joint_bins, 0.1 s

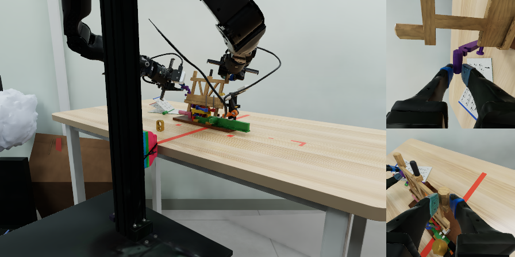R joints 33 27 -47 69 51 15 -18, 418 -33 169, 63 64 -45, 62 -76 -22, 15. L joints -20 -35 46 71 35 0 14, 416 174 120, 89 -14 -43, -44 -4 -90, 12. Camera -400 -547 230, 75 61 -25, 63 -77 0

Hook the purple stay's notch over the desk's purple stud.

125 130 128 132 124 126 132 0 128 128 128 128 128 128 128 0
